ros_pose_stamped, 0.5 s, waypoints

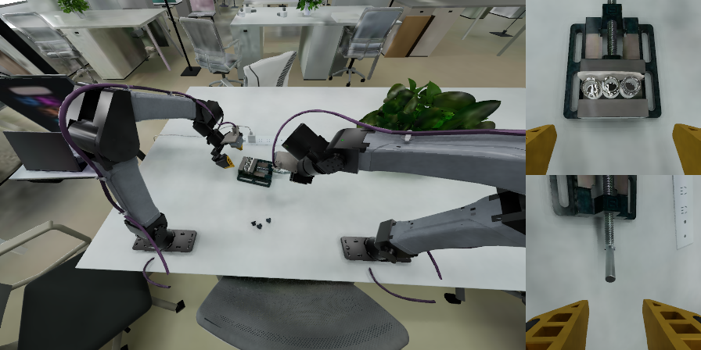R 232 -97 125, 49 15 -86, 86 -20 46, 39. L 324 140 84, -15 -61 -78, -98 22 2, 91. Camera -79 2 554, 55 4 -83, 4 -100 -2
right_pose: {position: {x: 0.2315, y: -0.0965, z: 0.1245}, orientation: {x: 0.735, y: 0.623, z: 0.244, w: 0.108}}
right_gripper: {position: 0.0390}
left_pose: {position: {x: 0.3236, y: 0.1397, z: 0.0838}, orientation: {x: 0.592, y: -0.734, z: 0.200, w: 0.266}}
left_gripper: {position: 0.0909}

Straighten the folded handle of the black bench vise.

right_pose: {position: {x: 0.2307, y: -0.0961, z: 0.1162}, orientation: {x: 0.734, y: 0.627, z: 0.242, w: 0.097}}
right_gripper: {position: 0.0388}
left_pose: {position: {x: 0.3237, y: 0.1291, z: 0.0808}, orientation: {x: 0.586, y: -0.733, z: 0.219, w: 0.269}}
left_gripper: {position: 0.0921}
